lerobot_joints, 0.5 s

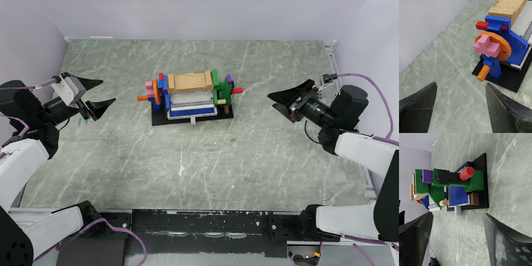R joints -10 88 32 31 -44 49, 367 -233 134, 77 57 -29, 1 -47 -88, 62. L joints 19 73 33 24 65 34, 350 270 200, 68 -72 -12, -71 -62 -32, 60. Camera 1 -1 720, 39 1 -92, 1 -100 0
{"right_j1.pos": -10.0, "right_j2.pos": 88.2, "right_j3.pos": 32.0, "right_j4.pos": 31.0, "right_j5.pos": -44.2, "right_j6.pos": 49.3, "right_grip.pos": 69, "left_j1.pos": 18.7, "left_j2.pos": 73.2, "left_j3.pos": 33.1, "left_j4.pos": 24.2, "left_j5.pos": 64.8, "left_j6.pos": 33.5, "left_grip.pos": 67}

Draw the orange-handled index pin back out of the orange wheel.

{"right_j1.pos": -19.9, "right_j2.pos": 73.7, "right_j3.pos": 29.6, "right_j4.pos": 37.7, "right_j5.pos": -58.8, "right_j6.pos": 13.6, "right_grip.pos": 69, "left_j1.pos": 27.8, "left_j2.pos": 67.5, "left_j3.pos": 28.0, "left_j4.pos": 39.1, "left_j5.pos": 65.2, "left_j6.pos": 0.8, "left_grip.pos": 67}
